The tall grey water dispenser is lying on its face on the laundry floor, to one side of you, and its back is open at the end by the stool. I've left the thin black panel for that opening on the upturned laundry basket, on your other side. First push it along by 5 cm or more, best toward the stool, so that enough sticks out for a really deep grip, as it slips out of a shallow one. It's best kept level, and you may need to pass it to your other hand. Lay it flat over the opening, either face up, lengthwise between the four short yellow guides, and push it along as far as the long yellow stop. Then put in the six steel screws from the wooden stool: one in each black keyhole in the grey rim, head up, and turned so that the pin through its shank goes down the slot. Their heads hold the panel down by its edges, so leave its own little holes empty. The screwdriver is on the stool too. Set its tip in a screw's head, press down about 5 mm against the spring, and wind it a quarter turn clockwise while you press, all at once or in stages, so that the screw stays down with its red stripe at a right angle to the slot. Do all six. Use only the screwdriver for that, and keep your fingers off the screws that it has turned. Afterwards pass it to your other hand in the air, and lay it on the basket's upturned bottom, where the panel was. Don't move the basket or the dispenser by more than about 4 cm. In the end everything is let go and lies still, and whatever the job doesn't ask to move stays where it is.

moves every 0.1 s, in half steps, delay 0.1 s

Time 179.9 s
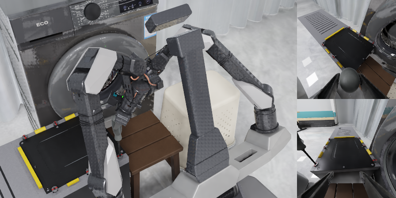C542 R469748508433563460449500586050 L472727466459591509521500598032

L501502496498540500490
L501504494498548500490
L499504492500554500490
L499504492500556500490
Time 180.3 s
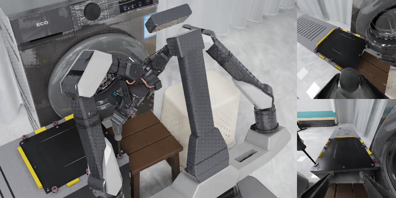C542 R469748508433563460449500586050 L473727466463591519549501587032

L497504492498556498490
L497504490498556500490
L495504489498554498490
L495506489498554498490
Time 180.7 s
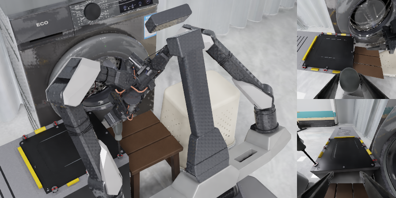C542 R469748508433563460449500586050 L473727466472591531577501564032

L496506487496552498490
L496508487496554499490
L496508487496554499490
L494508485496552499490
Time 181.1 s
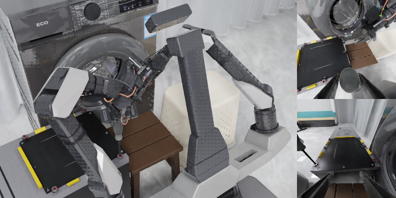C542 R469748508433563460449500586050 L473727466489591540597502522032

L494510485496554499490
L494510485494554499490
L494510485494550499490
L494510485494528499490
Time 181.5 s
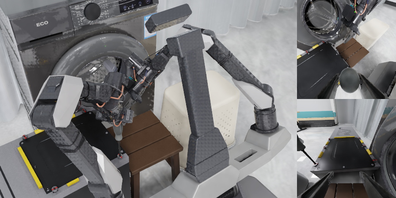C542 R469748508433563460449500586050 L474727466507591541598501481032

L494510485494506501490
L497504492496500501490
L501498496498500500490
L500492498500500500490
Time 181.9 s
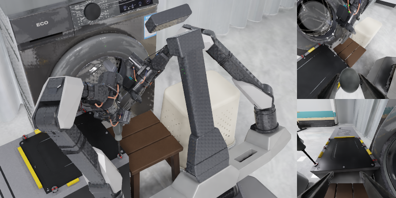C542 R469748508433563460449500586050 L473727466510591541597500474032

L502488502
L498470500502496500490
L496456498500494500490
L485452494500472500490
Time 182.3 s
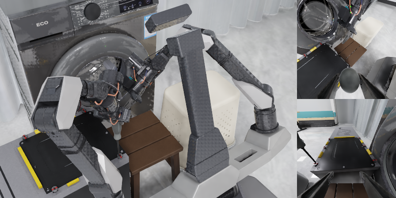C542 R469748508433563460449500586050 L472724465508592539597501477032

L472454496502448498490
L471464492500444498490
L469470492500442500490
L469476492500442500490
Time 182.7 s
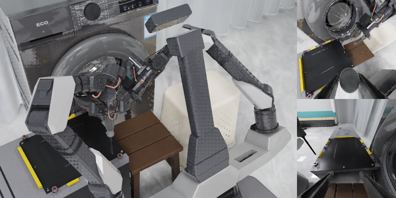C542 R469748508433563460449500586050 L466717463493592538599502514032

L469482490498444500490
L467484490496442499490
L467486492496440501490
L465488491498440502490
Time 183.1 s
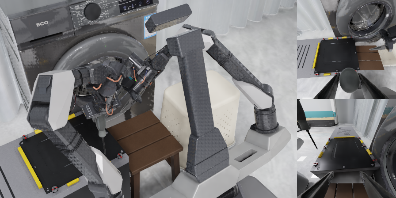C542 R469748508433563460449500586050 L459714461478593529584503554032

L463490489496440501490
L461492487496438501490
L461494487496438501490
L460502483496438501490
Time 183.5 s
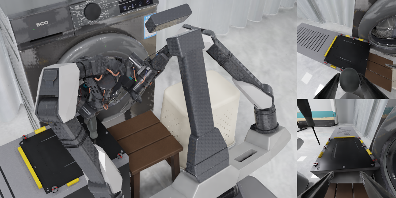C542 R469748508433563460449500586050 L452713458467593515553505585032

L456506480496436501490
L466520480498458502490
L476530483500480502490
L488528484500492500490
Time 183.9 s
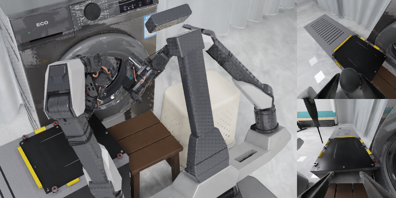C542 R469748508433563460449500586050 L445716455464593501522508597032

L492520487
L497514492
L497510494
L499504496
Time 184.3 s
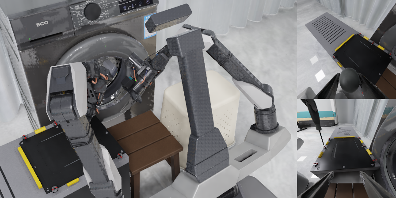C542 R469748508433563460449500586050 L443720453464593499519508598032

hold
hold
hold
L500502500
L500506498
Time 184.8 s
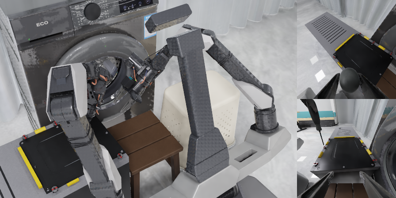C542 R469748508433563460449500586050 L443720452464593499519508598032

L498510498
L499510496
L499510496
L499510496
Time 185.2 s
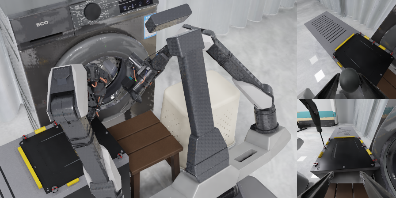C542 R469748508433563460449500586050 L443722452464593500519508598032

L498510498
L499508496
L500508498
L500508498
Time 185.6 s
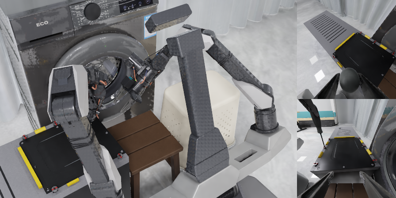C542 R469748508433563460449500586050 L443724452464593500519508598032

L500508500
L500508500
L500508500
L502508498
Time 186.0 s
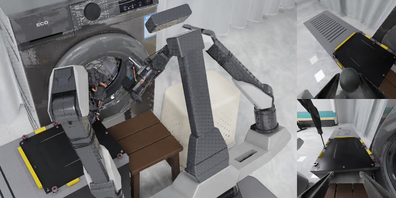C542 R469748508433563460449500586050 L443725451464593500519508598032

L502506498
hold
hold
hold
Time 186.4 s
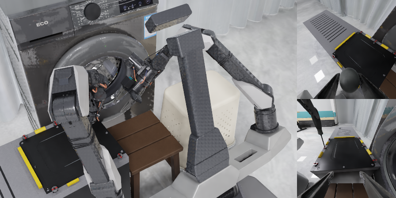C542 R469748508433563460449500586050 L443726451464593500519508598032

L502504498498502500490
L504506499
L504508497
L503508494498500498490
L503506494498506498490
L504506497498512498490
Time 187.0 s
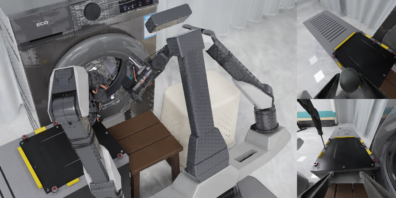C542 R469748508433563460449500586050 L443727451464593500519507598032

L504506497499524496490
L505508495499536494490
L503508492501542492490
L503508490501546492490
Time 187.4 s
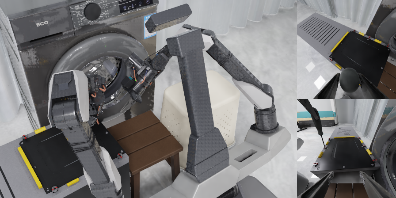C542 R469748508433563460449500586050 L443727451466594508541507591032

L505510489501548492490
L505510489499548492490
L505510489499548490490
L505512489499548490490
